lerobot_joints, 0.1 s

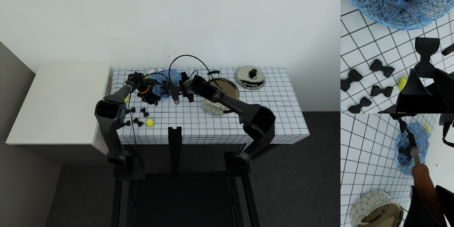R joints 48 95 -81 -21 50 -50, 325 -18 267, 54 22 -81, 77 27 58, 30. L joints -16 106 -73 -16 58 16, 333 145 118, 0 -28 -96, -40 -88 26, 32. Camera -197 43 1008, 46 1 -89, -3 -100 -2
{"right_j1.pos": 48.3, "right_j2.pos": 95.1, "right_j3.pos": -81.4, "right_j4.pos": -21.5, "right_j5.pos": 49.6, "right_j6.pos": -50.0, "right_grip.pos": 30, "left_j1.pos": -16.3, "left_j2.pos": 105.8, "left_j3.pos": -72.7, "left_j4.pos": -16.2, "left_j5.pos": 57.9, "left_j6.pos": 15.5, "left_grip.pos": 32}

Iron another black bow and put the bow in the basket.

{"right_j1.pos": 48.8, "right_j2.pos": 94.7, "right_j3.pos": -81.2, "right_j4.pos": -22.2, "right_j5.pos": 49.0, "right_j6.pos": -49.2, "right_grip.pos": 0, "left_j1.pos": -16.3, "left_j2.pos": 105.8, "left_j3.pos": -72.7, "left_j4.pos": -16.2, "left_j5.pos": 57.9, "left_j6.pos": 15.6, "left_grip.pos": 0}
